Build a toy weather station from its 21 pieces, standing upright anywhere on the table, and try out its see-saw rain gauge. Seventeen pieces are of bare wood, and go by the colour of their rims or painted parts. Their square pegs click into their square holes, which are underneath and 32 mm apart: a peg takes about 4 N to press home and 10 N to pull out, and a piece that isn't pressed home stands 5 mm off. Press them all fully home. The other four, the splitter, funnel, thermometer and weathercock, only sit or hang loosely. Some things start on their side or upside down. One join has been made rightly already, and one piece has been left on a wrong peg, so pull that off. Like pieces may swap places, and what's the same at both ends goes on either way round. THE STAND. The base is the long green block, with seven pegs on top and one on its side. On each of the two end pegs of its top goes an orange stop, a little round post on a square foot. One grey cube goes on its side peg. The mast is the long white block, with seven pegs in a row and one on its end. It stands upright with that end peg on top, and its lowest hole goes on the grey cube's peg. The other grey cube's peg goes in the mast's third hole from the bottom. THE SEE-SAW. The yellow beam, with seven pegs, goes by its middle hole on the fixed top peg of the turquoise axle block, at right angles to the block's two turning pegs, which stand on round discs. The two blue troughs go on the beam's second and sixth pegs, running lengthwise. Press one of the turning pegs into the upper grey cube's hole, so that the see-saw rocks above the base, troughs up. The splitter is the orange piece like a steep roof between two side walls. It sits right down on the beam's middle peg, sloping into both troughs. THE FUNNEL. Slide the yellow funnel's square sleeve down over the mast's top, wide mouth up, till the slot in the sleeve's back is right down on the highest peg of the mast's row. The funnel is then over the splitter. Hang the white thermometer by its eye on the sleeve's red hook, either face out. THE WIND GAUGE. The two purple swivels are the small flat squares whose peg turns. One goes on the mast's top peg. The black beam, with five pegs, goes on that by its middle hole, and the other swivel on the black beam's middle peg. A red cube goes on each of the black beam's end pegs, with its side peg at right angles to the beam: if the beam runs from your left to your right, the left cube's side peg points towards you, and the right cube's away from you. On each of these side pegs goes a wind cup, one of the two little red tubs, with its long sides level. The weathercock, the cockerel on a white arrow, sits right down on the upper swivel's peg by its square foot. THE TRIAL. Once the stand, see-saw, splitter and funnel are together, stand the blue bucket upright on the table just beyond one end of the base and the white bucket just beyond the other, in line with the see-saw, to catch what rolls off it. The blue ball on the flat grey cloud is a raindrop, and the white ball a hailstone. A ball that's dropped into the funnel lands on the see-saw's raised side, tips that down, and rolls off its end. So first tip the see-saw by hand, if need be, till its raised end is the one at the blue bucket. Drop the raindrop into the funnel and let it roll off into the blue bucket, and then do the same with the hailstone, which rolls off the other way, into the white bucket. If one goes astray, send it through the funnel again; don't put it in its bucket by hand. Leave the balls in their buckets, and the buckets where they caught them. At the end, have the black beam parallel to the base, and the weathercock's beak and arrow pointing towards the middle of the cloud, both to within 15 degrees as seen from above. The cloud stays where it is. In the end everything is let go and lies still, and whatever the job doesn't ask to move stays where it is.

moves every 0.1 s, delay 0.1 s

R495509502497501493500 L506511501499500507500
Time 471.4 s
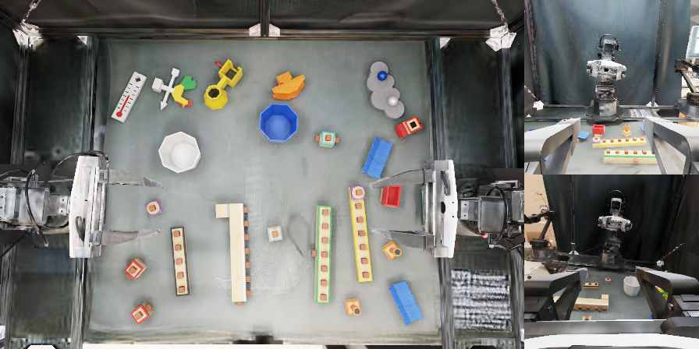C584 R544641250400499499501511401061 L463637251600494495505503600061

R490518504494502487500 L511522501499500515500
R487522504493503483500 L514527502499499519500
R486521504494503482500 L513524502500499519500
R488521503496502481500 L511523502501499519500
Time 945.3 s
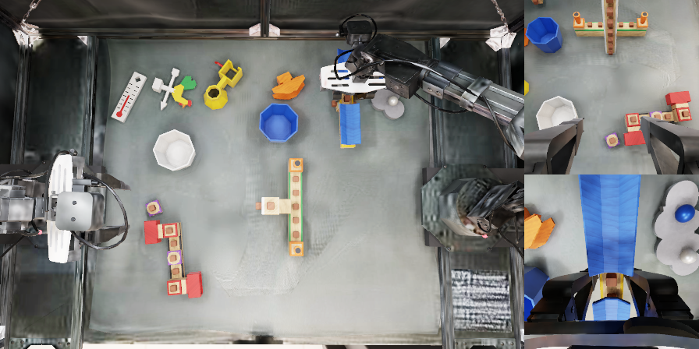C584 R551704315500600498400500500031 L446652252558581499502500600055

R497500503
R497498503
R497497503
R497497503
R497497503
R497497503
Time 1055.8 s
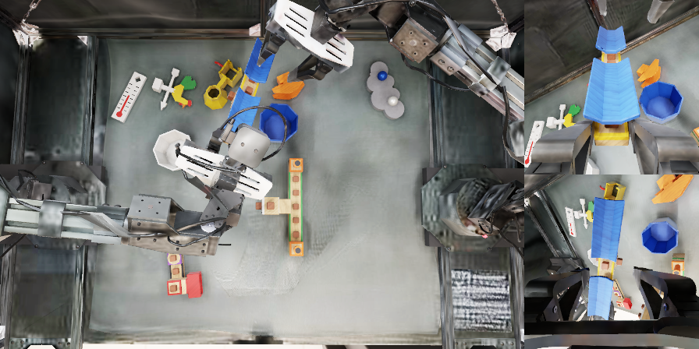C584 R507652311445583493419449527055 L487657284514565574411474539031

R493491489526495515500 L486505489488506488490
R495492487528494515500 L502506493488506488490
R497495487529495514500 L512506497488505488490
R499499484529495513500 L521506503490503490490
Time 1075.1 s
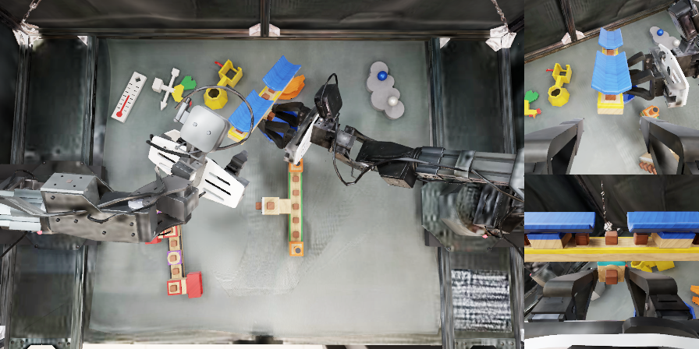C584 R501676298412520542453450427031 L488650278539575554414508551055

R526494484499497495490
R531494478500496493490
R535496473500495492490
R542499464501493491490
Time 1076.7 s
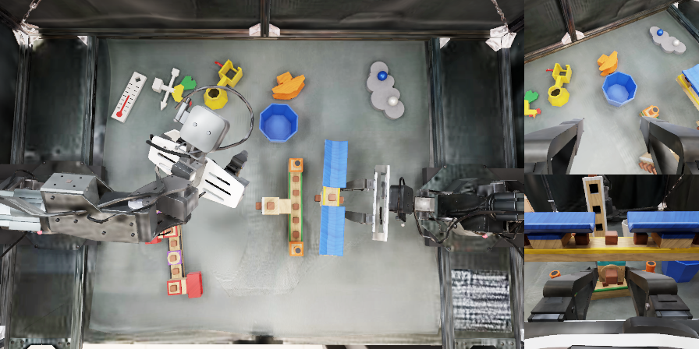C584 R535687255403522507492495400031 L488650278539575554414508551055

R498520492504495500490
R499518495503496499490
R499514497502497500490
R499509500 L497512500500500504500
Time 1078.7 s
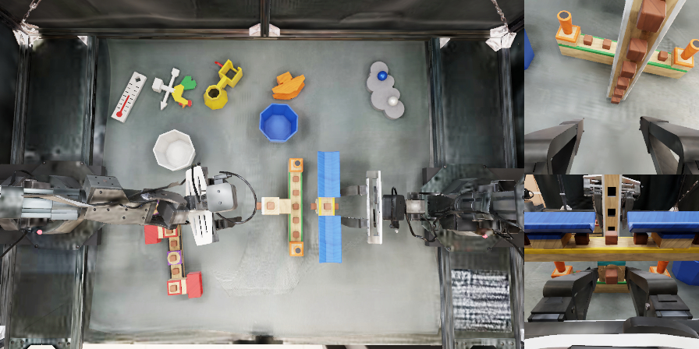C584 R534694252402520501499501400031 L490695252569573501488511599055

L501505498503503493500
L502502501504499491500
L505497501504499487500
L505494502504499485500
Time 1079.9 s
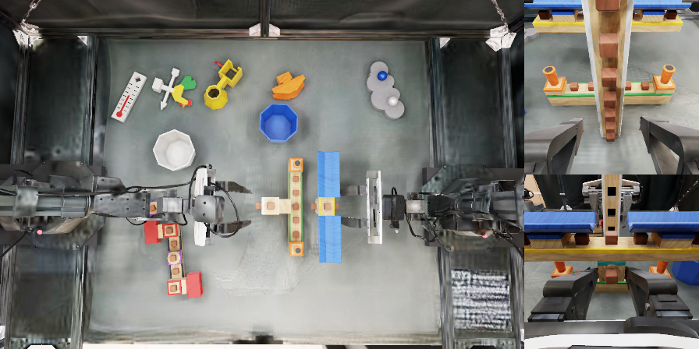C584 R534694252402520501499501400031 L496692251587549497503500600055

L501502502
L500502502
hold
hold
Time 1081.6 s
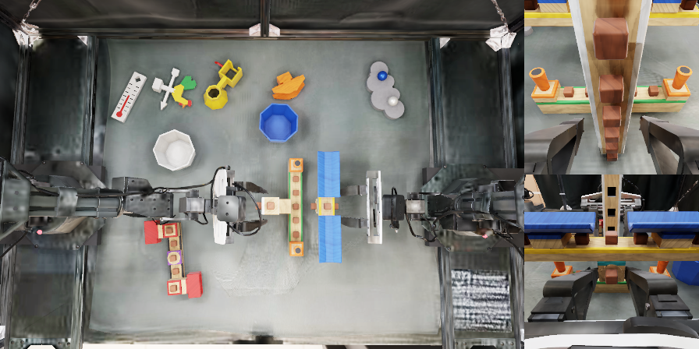C584 R534694252402520501499501400031 L505698252586550498503500600055

L502497499499500499476
L502497498499500499487
L502497498500500499487
L501498499500500500487
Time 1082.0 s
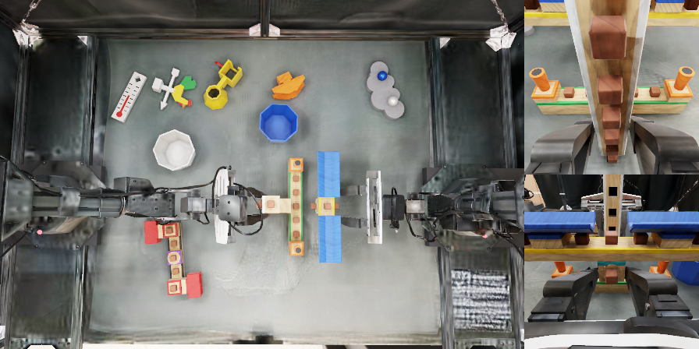C584 R534694252402520501499501400031 L505699252587550499502500600031

L501499499
L501500498
L501500498
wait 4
R496503498
R491506496499501501490
R485510495
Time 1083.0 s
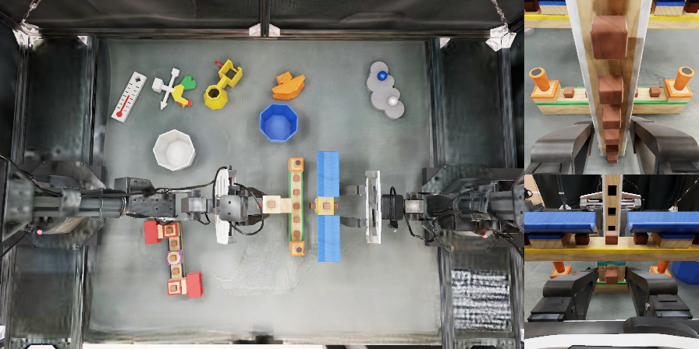C584 R534694252402520502498501400031 L506699252587550499501500600031

R481512493
R483510497
R486507499
R492503500
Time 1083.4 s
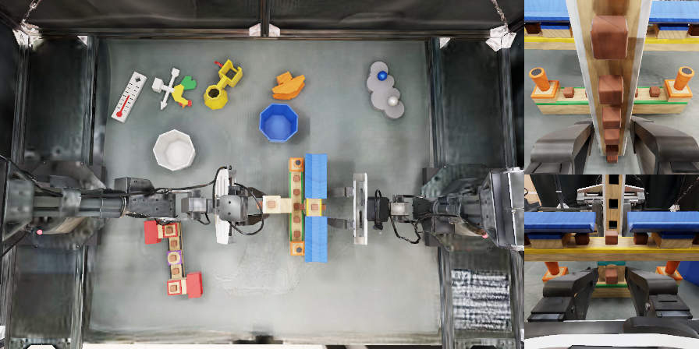C584 R528698251402520502498501400031 L506699252587550499501500600031

R496500500
hold
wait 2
R499500501
R498500502499499501490
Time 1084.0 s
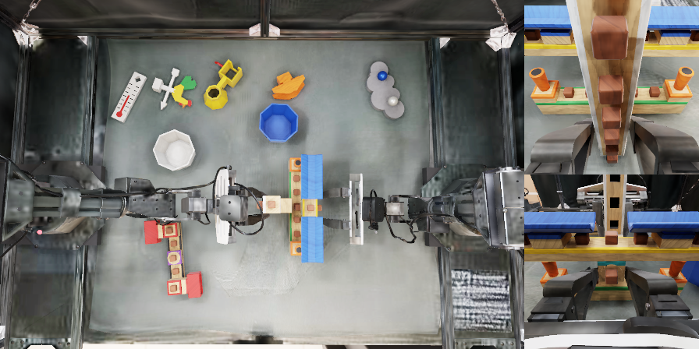C584 R526699251402519502498501400031 L506699252587550499501500600031

R498501503
R498501503
R498500501
R498499500
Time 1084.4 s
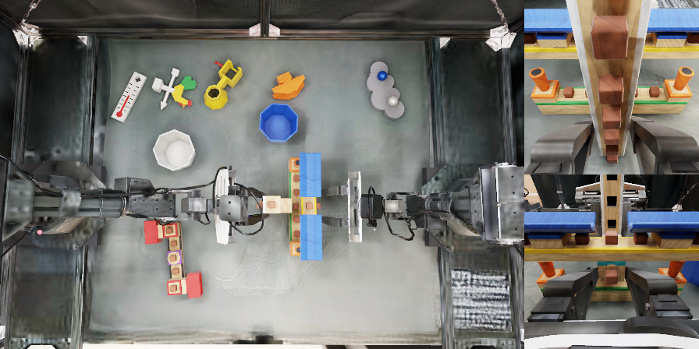C584 R526699252402519501499500400031 L506699252587550499501500600031

R498499499
hold
hold
hold
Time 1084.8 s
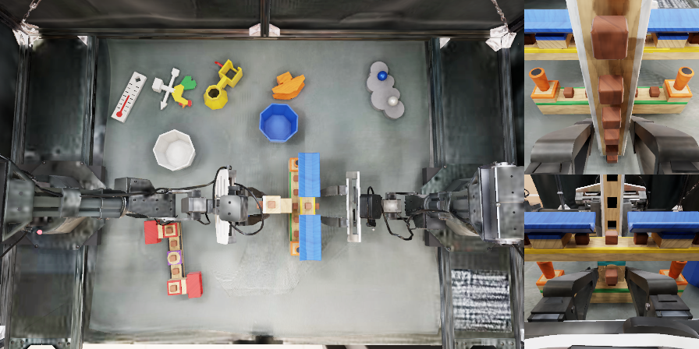C584 R525699252402519501499500400031 L506699252587550499501500600031

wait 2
R500499500
R500498500
R498498501
R496497500
R495495500
R495493500
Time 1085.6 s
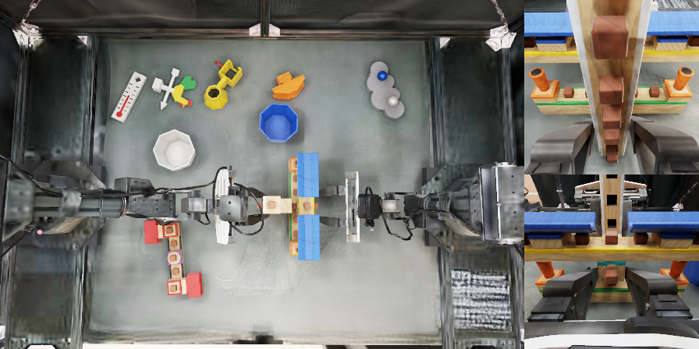C584 R525700252402520501499500400031 L506699252587550499502500600031

R495492500
R494491500
R494491500500499503490
R494492500500499504490
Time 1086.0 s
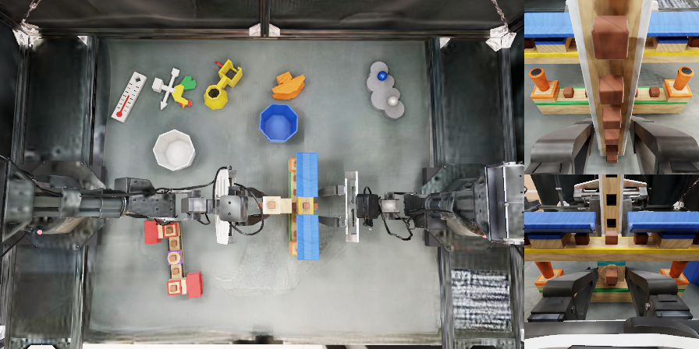C584 R525700252402521501499500400031 L506699252587550499502500600031

R494491500500500504490
R494491500500500504490
R494491500500500504490
R494492501500500504490
R494491500501500504490
R494491500501500504490
R494492500501500503490
R494492501501500503490
R495492501501500503490
R494492500500500504490
R494491500500500504490
R501496500500500502490
R508500500500500500490
R509491500501500501490
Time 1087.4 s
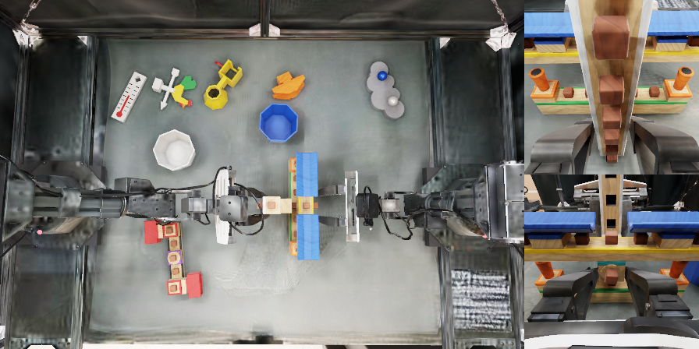C584 R525699252402521500500500400031 L506699252587550499502500600031

R509483501501500502490
R507479500
R506480500
R505486501
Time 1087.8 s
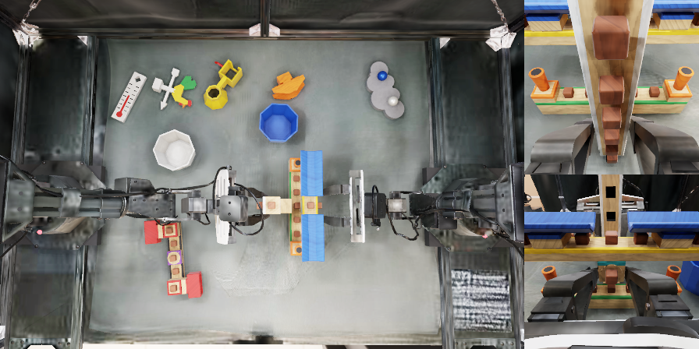C584 R526694252402518500499500400031 L506699252587550499502500600031

R504493500
R501498500
R499500500
R496501500
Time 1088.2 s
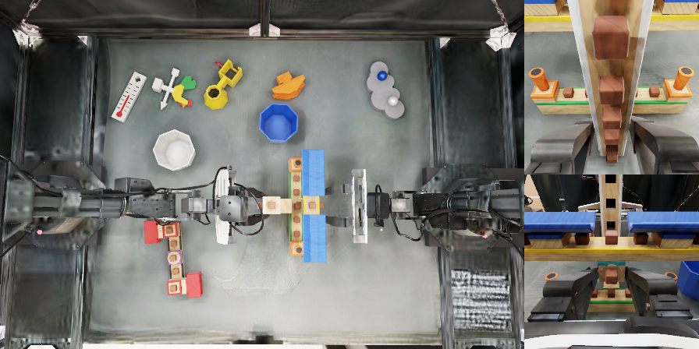C584 R526691252402519500500500400031 L506699252587550499502500600031

R491499500
R490499500
R492502500
R495501500
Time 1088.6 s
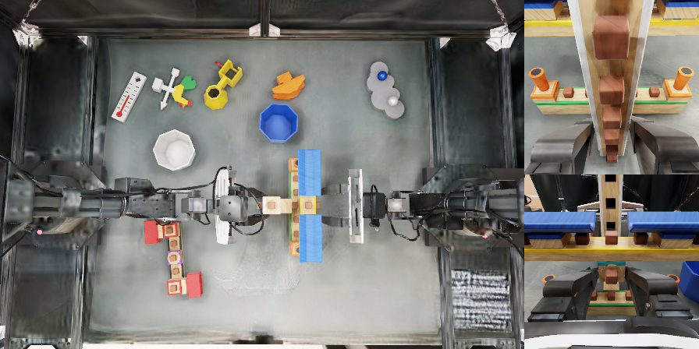C584 R524691252402519501499500400031 L506699252587550499502500600031

R497501500
R498501500
R498501500
R498502500
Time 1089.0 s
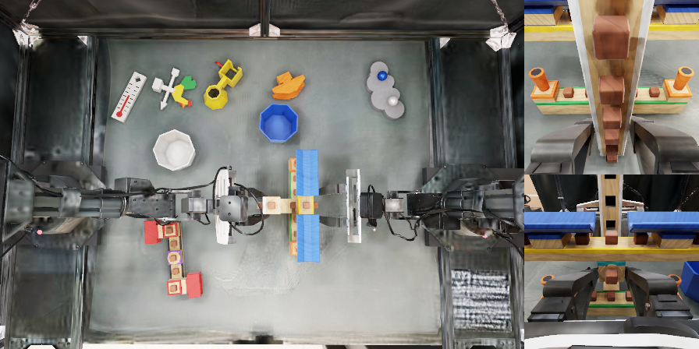C584 R523692252402519501499500400031 L506699252587550499502500600031

R498503500
R499504500
R500504500
R500504500
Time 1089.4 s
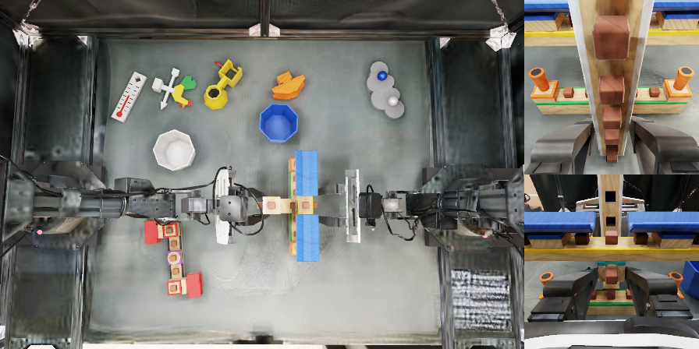C584 R523693252402520500500500400031 L506699252587550499502500600031

R500505500
R500505500
R500505500
R501506500
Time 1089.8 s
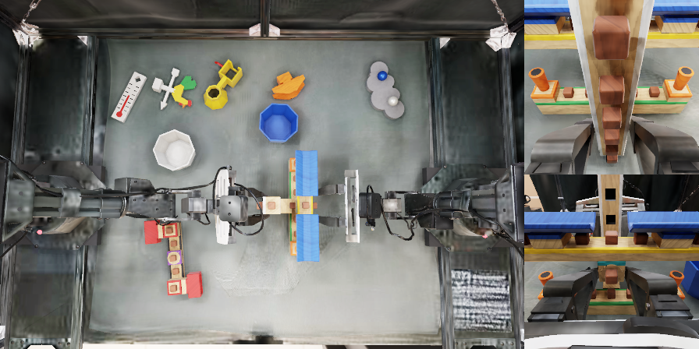C584 R523694252402518500500500400031 L506699252587550499502500600031

R501505500
R501504500
R501504500
R501504500
R502505500
R501504500
R501504500
R501503500
R501502500
R501503500
R501502500
R501503500
R501502500
R501503500
R501502500
R501503500
R501502500
R501503500
R501499500
R502496500
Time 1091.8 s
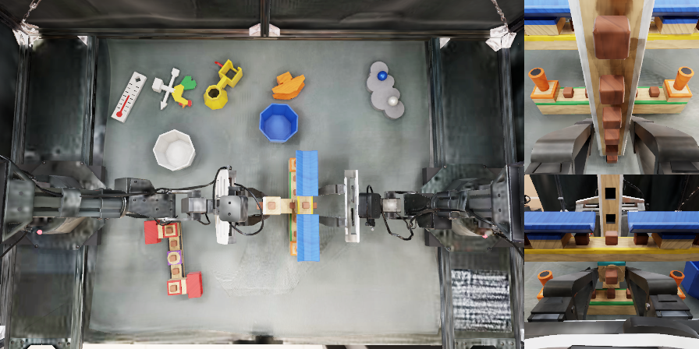C584 R523694252402517501499500400031 L506699252587550499502500600031

R505497500
R507497500
R510497500
R512497500
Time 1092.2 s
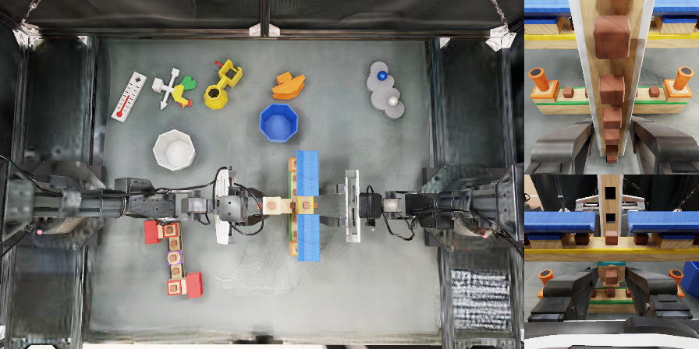C584 R524694252402519501499500400031 L506699252587550499502500600031

R511502499
R508505500
R506507496
R507509493
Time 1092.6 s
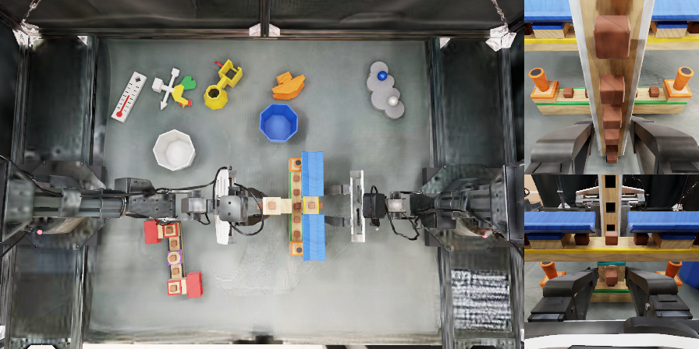C584 R527698252402521501499500400031 L506699252587550499502500600031

R506503493
R504497493
R499494498
R496493500
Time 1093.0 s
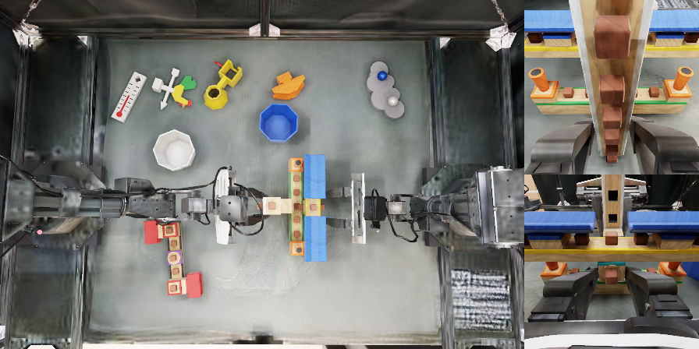C584 R528701251402521501499500400031 L506699252587550499502500600031

R495493502
R494492502
R493491503500500504490
R493490502500500504490
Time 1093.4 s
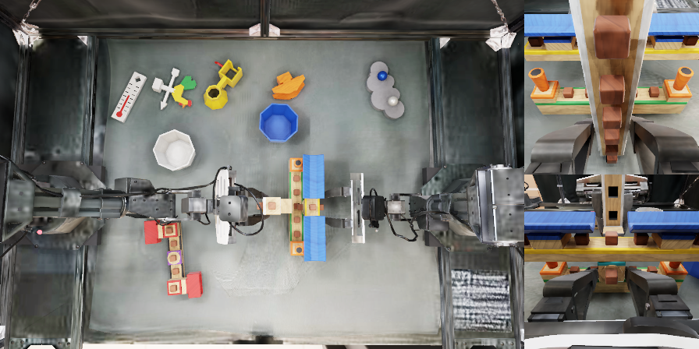C584 R528702251402522501499500400031 L506699252587550499502500600031

R494491501500500504490
R495491501500500504490
R495490502500500504490
R496490502500500504490
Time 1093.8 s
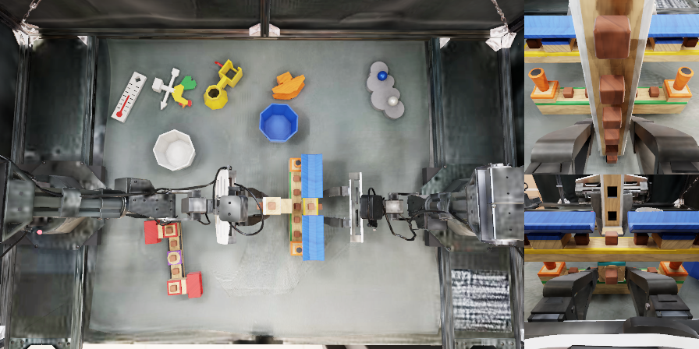C584 R527702251402522500500500400031 L506699252587550499502500600031

R496490501500500504490
R496490500500500504490
R498493500
R498496500
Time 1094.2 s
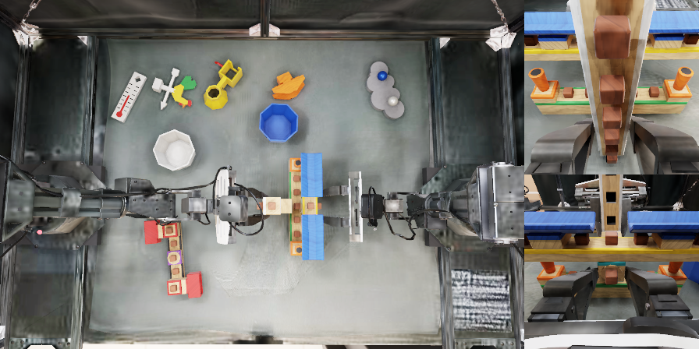C584 R527700252402520501499500400031 L506699252587550499502500600031

R499498500
hold
hold
hold
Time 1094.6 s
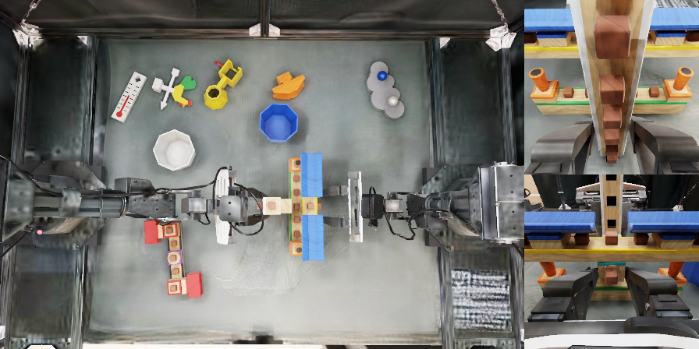C584 R526699252402519500500500400031 L506699252587550499502500600031

hold
R500500500501500499490
R499500500
R499500499501500498490
R499500499
R498500499
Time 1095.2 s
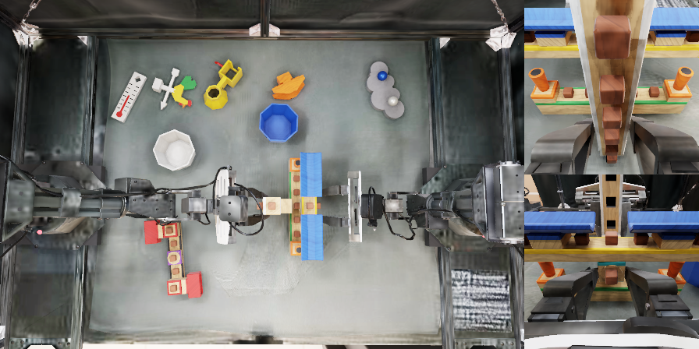C584 R526699252402520501499501400031 L506699252587550499502500600031

R498500499
R498500499
hold
hold
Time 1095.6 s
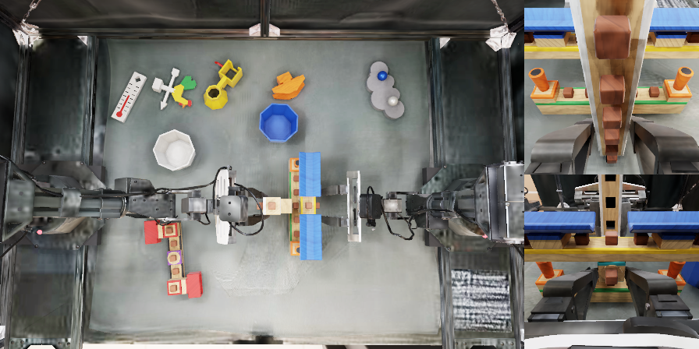C584 R525699252402520501499501400031 L506699252587550499502500600031

hold
R500501498
R499500498
R497500497
R496500497
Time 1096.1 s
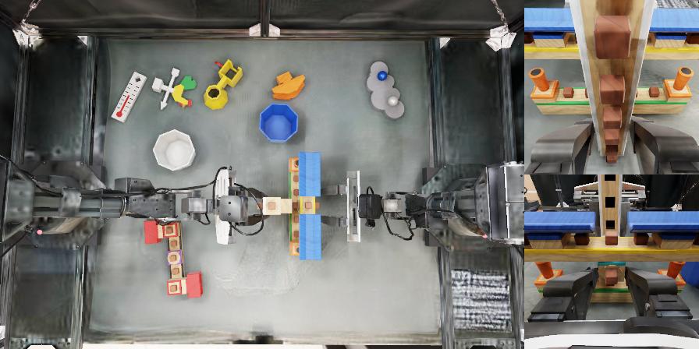C584 R525699252402520501499501400031 L506699252587550499502500600031

R496499498
R496497499
R495496499
R494495499
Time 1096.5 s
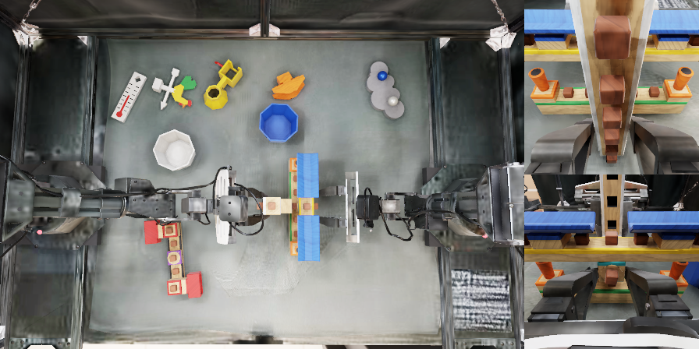C584 R525699252402521501499501400031 L506699252587550499502500600031

R494495500
R494495500
R494495500
R494495500
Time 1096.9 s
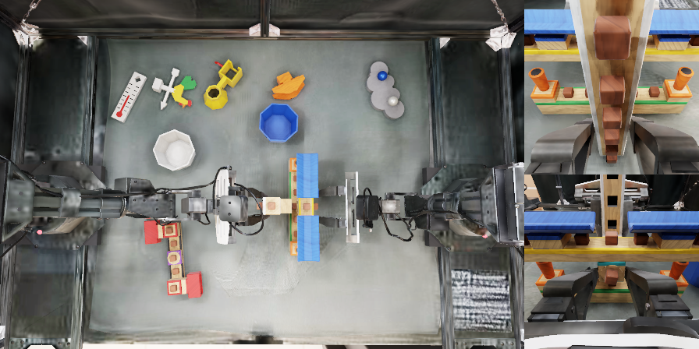C584 R525699252403522501499501400031 L506699252587550499502500600031

R494494500
R494494500
R494495500
R494495500
R494495500
R494495500
R494495500
R494495500
R494495500
R494495500
R494495500
R494495500
R494495500
R494495500
R501498500500500501490
R508500500500500500490
R509492501
R508485502500500501490
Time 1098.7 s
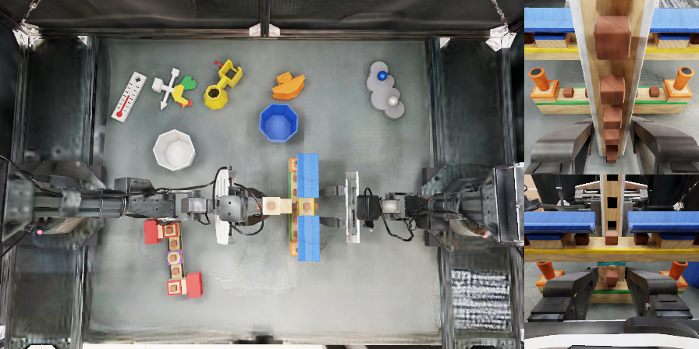C584 R525699252402522501499501400031 L506699252586550499502500600031

R507483502
R507484502
R506490502
R504496503
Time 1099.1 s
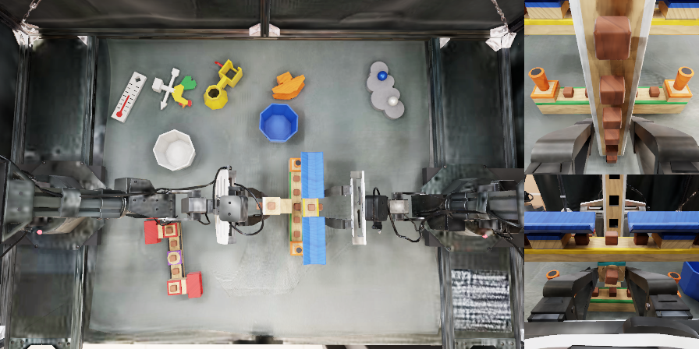C584 R526691251402519500500501400031 L506699252586550499502500600031

R502502502
R500504502
R496505502
R492504502
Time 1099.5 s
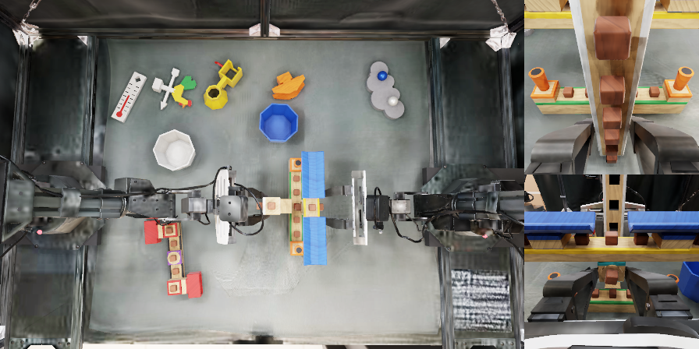C584 R526690251402520500500502400031 L506699252586550499502500600031

R491504502
R492505502
R495504502
R497504502
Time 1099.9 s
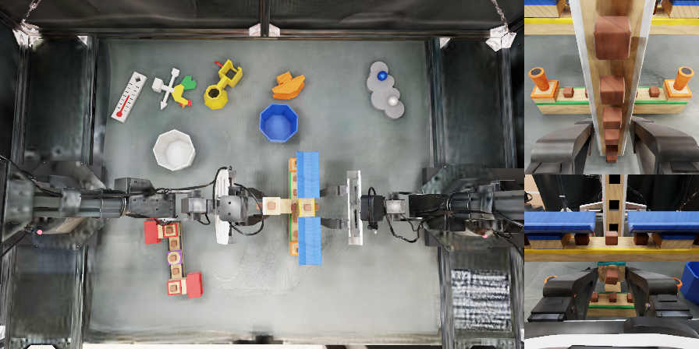C584 R523690251402520500500502400031 L506699252586550499502500600031

R499504502
R499504502
R499506502
R499507502
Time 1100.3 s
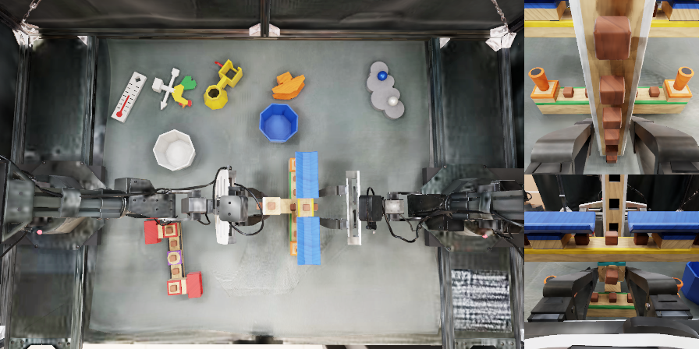C584 R523691251402521500500502400031 L506699252586550499502500600031

R499507502
R500507502
R500507502
R501507502
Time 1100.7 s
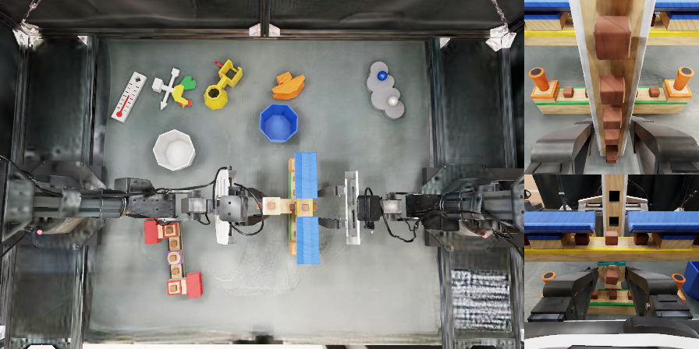C584 R523693251402521500500501400031 L506699252586550499502500600031

R501506502
R501506502
R501506502
R501505502
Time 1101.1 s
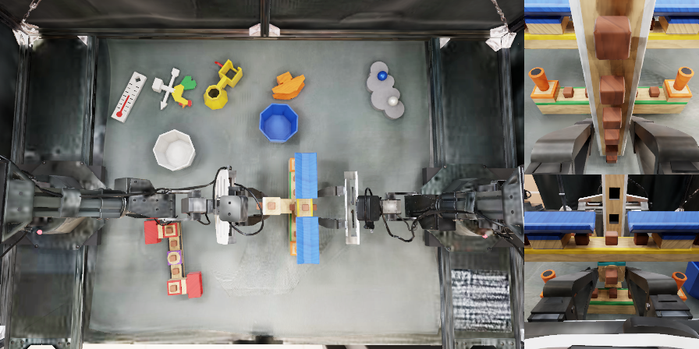C584 R523694251402520500500501400031 L506699252587550499502500600031

R502506502
R502506502
R502505502
R502506502
R502505502
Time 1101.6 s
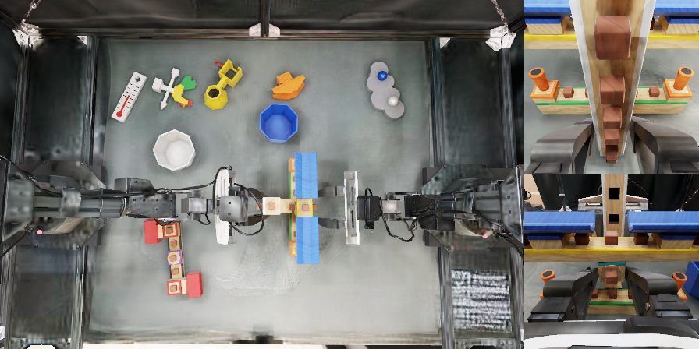C584 R523694251402520500500501400031 L506699252587550499502500600031

R502504502
R502503502
R502503502
R502503501
R502503502
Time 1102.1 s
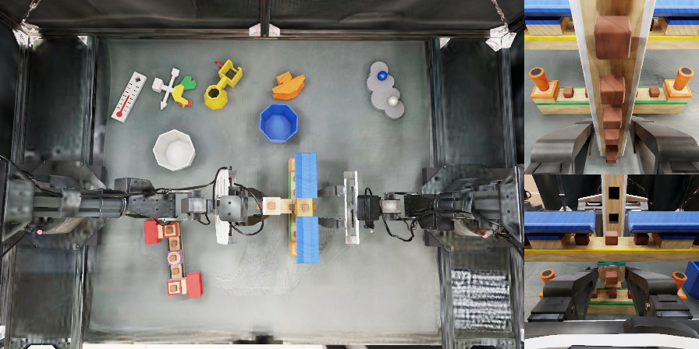C584 R523694251402520500500501400031 L506699252587550499502500600031

R501502502
R500502502
R500502501
R501502501
R501502501
R501502501
R500502501
R500502501
R501502501
R501502501
R501502501
R502501501
R502499501
R505499501
R507500501
R511500500
R513500499
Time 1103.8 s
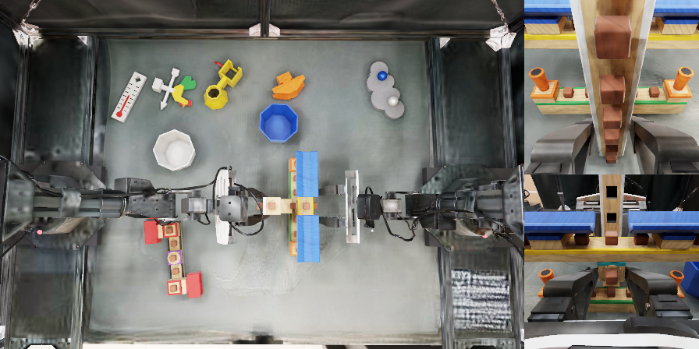C584 R524694252402521501500501400031 L506699252587550499502500600031

R511504497
R507505497
R506506493
R506508489499498503490
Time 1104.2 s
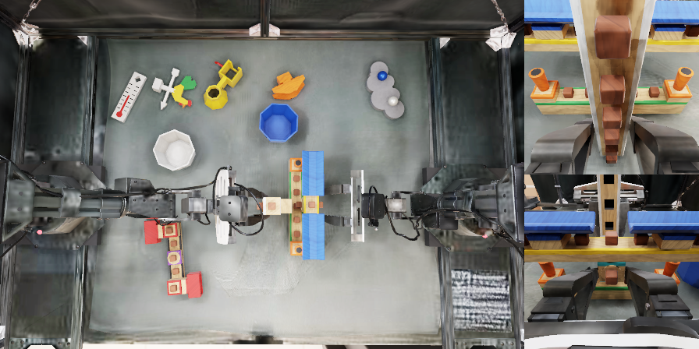C584 R527698253403524502498501400031 L506699252587550499502500600031

R504503488499498503490
R501497489500497503490
R498494493499498503490
R495493496499498503490
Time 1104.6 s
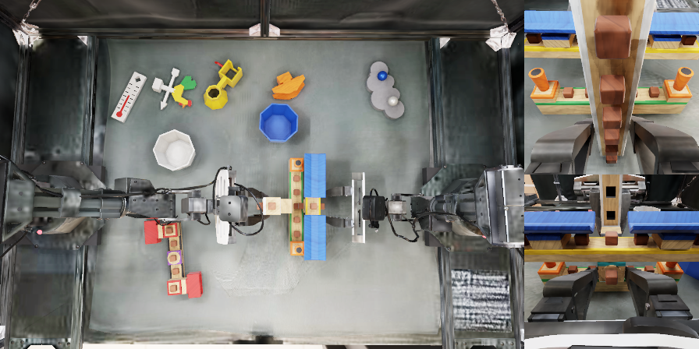C584 R529701252403524502498501400031 L506699252587550499502500600031

R494493497499498503490
R493492497500498503490
R492491498500498504490
R492489497500498505490
